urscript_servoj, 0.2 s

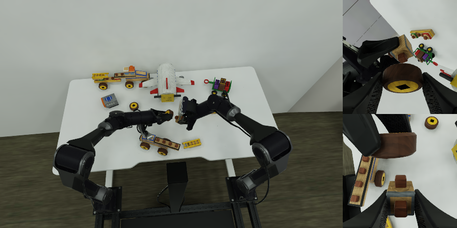R joints 25 93 -63 38 47 -72, 296 -52 184, 16 58 -80, 97 -26 0, 31. L joints -22 92 -50 87 -49 79, 299 14 219, 23 -90 -36, 63 42 -66, 51. Camera -145 19 1007, 50 -3 -87, -7 -100 -1
servoj([0.4360, 1.6166, -1.1015, 0.6707, 0.8156, -1.2586]) # right
rq_move(176) # right
servoj([-0.3786, 1.6082, -0.8775, 1.5125, -0.8545, 1.3751]) # left
rq_move(124) # left

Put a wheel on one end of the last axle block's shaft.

servoj([0.4539, 1.6108, -1.0920, 0.7129, 0.7980, -1.3036]) # right
rq_move(255) # right
servoj([-0.3788, 1.6125, -0.8843, 1.5027, -0.8592, 1.3749]) # left
rq_move(228) # left
